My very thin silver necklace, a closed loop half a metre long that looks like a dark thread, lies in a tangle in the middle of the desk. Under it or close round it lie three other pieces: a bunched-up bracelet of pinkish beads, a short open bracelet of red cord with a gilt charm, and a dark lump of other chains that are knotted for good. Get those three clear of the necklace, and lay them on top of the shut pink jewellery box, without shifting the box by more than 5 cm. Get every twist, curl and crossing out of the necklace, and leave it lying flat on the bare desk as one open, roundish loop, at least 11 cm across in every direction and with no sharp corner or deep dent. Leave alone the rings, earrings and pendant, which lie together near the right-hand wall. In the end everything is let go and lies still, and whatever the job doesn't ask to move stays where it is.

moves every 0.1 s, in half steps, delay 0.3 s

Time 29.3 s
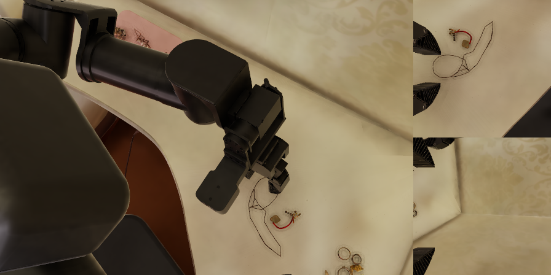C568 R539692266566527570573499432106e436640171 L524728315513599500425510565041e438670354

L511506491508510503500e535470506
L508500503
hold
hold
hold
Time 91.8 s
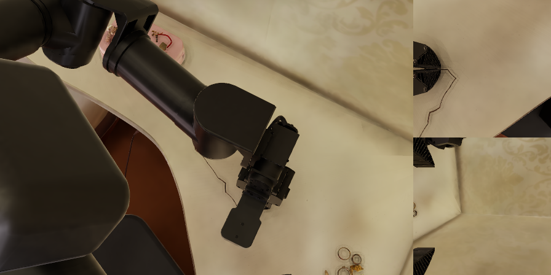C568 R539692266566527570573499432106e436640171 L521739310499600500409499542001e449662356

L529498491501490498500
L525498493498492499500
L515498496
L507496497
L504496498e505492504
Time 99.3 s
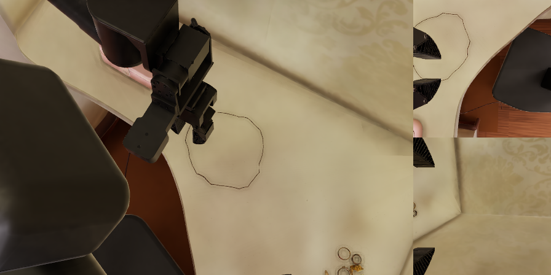C568 R539692266566527570573499432106e436640171 L488713336500600501413500550029e415642382

done
